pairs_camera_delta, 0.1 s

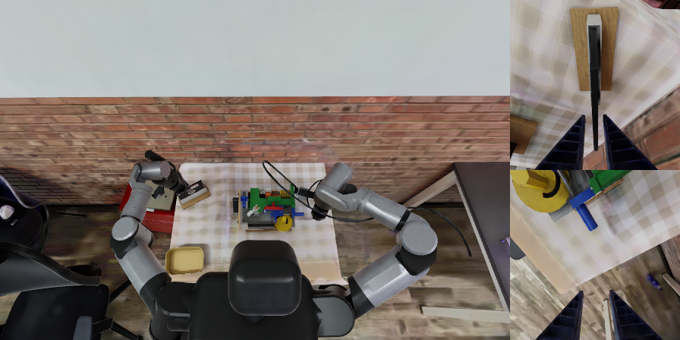R 263 174 1052, 0 45 89, 48 -79 39, 31. L -321 82 1244, 22 32 92, -51 -77 39, 21. Camera 1296, 0 -45 -89

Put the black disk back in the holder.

R: position x=+0 y=+0 z=+0 grip=+1 | L: position x=-6 y=-9 z=-23 rotation rx=+0.3 ry=+0.1 rz=-0.1 grip=-1
